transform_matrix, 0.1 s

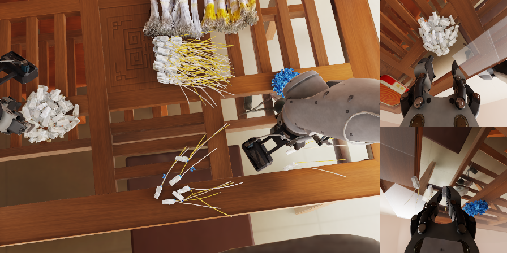R 432 -210 19, 0 0 -100, 92 39 0, 9. L 504 365 133, 16 -14 -98, -64 -76 0, 40. Camera 193 41 979, 29 -3 -96, -12 -99 0
right matrix: -0.387 0.922 0.000 0.432 0.922 0.387 0.004 -0.210 0.004 0.001 -1.000 0.019; gripper: 0.009
left matrix: 0.747 -0.645 0.159 0.504 -0.630 -0.764 -0.137 0.365 0.210 0.002 -0.978 0.133; gripper: 0.040

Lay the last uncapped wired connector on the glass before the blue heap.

right matrix: -0.385 0.923 0.000 0.432 0.923 0.385 0.004 -0.212 0.004 0.002 -1.000 0.013; gripper: 0.000
left matrix: 0.748 -0.644 0.158 0.504 -0.630 -0.765 -0.137 0.365 0.209 0.003 -0.978 0.133
